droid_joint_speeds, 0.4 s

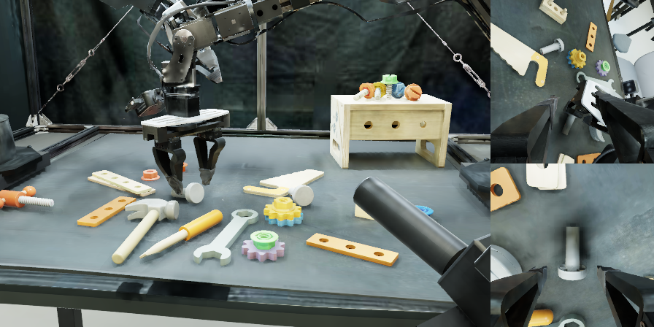R joints 5 42 -25 0 71 39, -56 60 34, 0 1 -100, 84 -54 0, 52. L joints 35 4 24 -66 61 59, 80 48 194, -52 -67 -53, -77 11 62, 34. Camera -755 -118 270, 95 13 -27, 13 -99 0

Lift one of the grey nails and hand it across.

[0.00, 0.03, 0.03, 0.00, -0.06, 0.00, 0.18, 0.00, 0.00, 0.00, 0.00, 0.00, 0.00, 0.46]
